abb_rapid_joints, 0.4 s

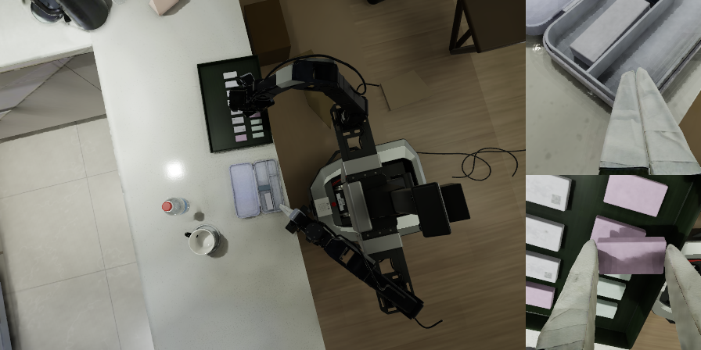R joints -14 119 -69 33 -10 63, 332 -443 58, 4 -18 -98, -97 -23 0, 40. L joints -51 146 -41 -82 0 3, 315 -57 21, 56 -72 -41, -79 -62 0, 0. Camera 389 -92 1234, -2 -9 -100, -97 23 0
T_ROB_R: MoveAbsJ [-13.6,118.7,-69.2,32.7,-9.5,62.9], vmax, fine, tool0;
T_ROB_R: g_MoveTo 39.7;
T_ROB_L: MoveAbsJ [-51.3,146.5,-41.4,-82.5,0.1,3.2], vmax, fine, tool0;
T_ROB_L: g_MoveTo 0.0;

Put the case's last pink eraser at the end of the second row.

T_ROB_R: MoveAbsJ [-20.2,122.8,-74.5,34.4,-9.0,66.7], vmax, fine, tool0;
T_ROB_R: g_MoveTo 34.0;
T_ROB_L: MoveAbsJ [-51.2,146.7,-41.0,-81.4,-0.5,3.4], vmax, fine, tool0;
